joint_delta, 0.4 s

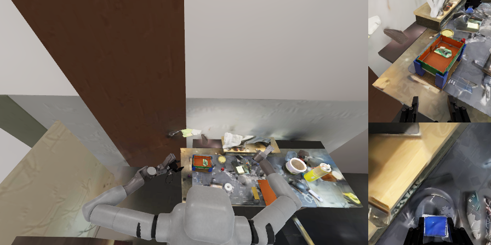R joints 58 56 -75 -61 127 17 -57, 526 -547 20, 30 -40 -87, -80 -60 0, 38. L joints -53 78 80 -120 -62 11 -12, 410 126 159, 48 -73 -50, -84 -55 0, 50. Camera -63 66 1197, 65 3 -76, 4 -100 -1

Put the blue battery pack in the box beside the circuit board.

R543579515344514583467462 L500500500500500500500501
